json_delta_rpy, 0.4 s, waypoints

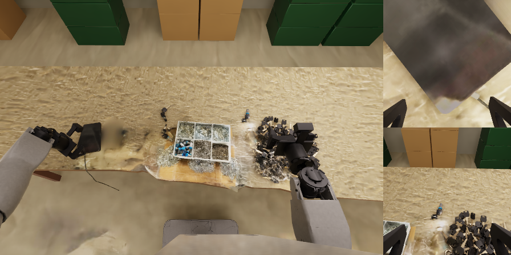R 451 -261 292, 94 -2 -35, -2 -100 2, 89. L 480 608 35, 15 -9 -98, -55 -84 -1, 89. Base. Head 0 63. Camera 158 58 884, 45 0 -89, 0 -100 0

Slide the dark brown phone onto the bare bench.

{"right": {"position": {"x": 0.7, "y": 0.0, "z": 0.6}, "rotation": {"roll": 0.0, "pitch": -0.1, "yaw": 0.0}}, "left": {"position": {"x": -1.6, "y": -2.3, "z": -9.8}, "rotation": {"roll": 0.0, "pitch": 0.0, "yaw": -0.1}}, "base": {"forward": -0.4, "left": 0.6, "turn_left": 0.0}}
